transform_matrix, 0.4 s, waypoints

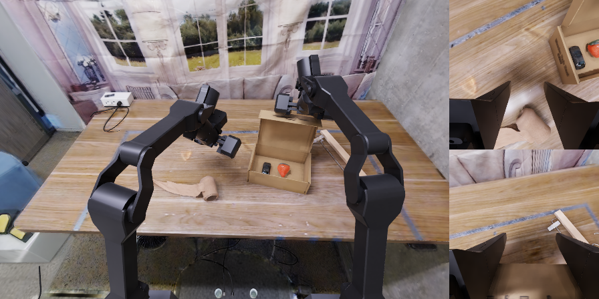R 565 -220 202, 65 -17 -74, -25 -97 0, 69. L 463 68 136, 41 -26 -87, -52 -85 1, 46. Camera -47 26 653, 69 3 -72, 2 -100 -2
right matrix: 0.720 -0.249 0.648 0.565 -0.183 -0.968 -0.170 -0.220 0.670 0.004 -0.742 0.202; gripper: 0.069
left matrix: 0.750 -0.519 0.411 0.463 -0.450 -0.855 -0.259 0.068 0.485 0.009 -0.874 0.136; gripper: 0.046

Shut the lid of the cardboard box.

right matrix: 0.770 -0.245 0.589 0.485 -0.195 -0.969 -0.149 -0.200 0.607 0.000 -0.795 0.196
left matrix: 0.712 -0.571 0.409 0.466 -0.495 -0.821 -0.283 0.103 0.498 -0.001 -0.867 0.150
